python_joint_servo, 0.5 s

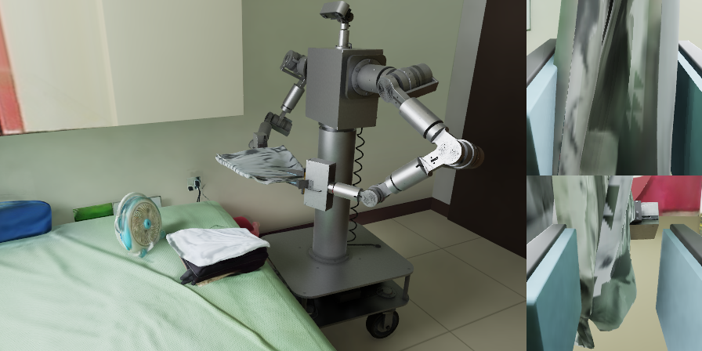R joints 116 -74 16 69 -11 38 -50, 315 -18 450, 13 99 8, 0 8 -100, 25. L joints -75 -27 145 -108 -21 -42 -89, 340 293 472, 50 -87 0, -4 -2 100, 27. Camera 855 1408 923, -33 -88 -34, -94 35 0
right.servo_j([2.023, -1.295, 0.279, 1.209, -0.194, 0.660, -0.881])
right.gripper.move(0.025)
left.servo_j([-1.308, -0.473, 2.529, -1.888, -0.358, -0.738, -1.554])
left.gripper.move(0.027)

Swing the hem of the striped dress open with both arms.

right.servo_j([2.034, -1.333, 0.276, 1.160, -0.182, 0.695, -0.894])
right.gripper.move(0.023)
left.gripper.move(0.000)
